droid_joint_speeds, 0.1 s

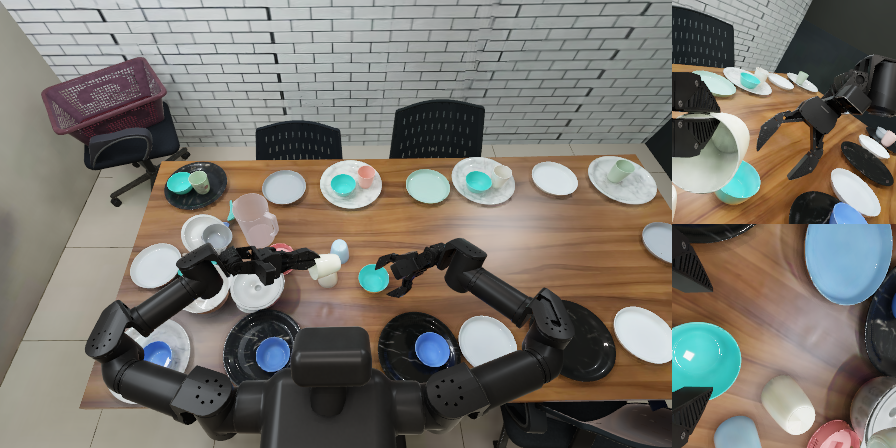R joints -83 -73 95 -111 -23 2 61, 418 -177 127, 1 51 -86, 89 39 24, 87. L joints -77 73 -79 -120 21 -10 -30, 430 47 290, 31 -87 -38, -60 13 -79, 5. Camera -89 -24 1273, 55 0 -84, -1 -100 -1

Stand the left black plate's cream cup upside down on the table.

[0.00, 0.00, 0.00, 0.00, 0.00, 0.00, 0.00, 0.19, 0.46, 0.15, 0.43, 0.24, 0.04, -0.66, 0.40, 1.00]
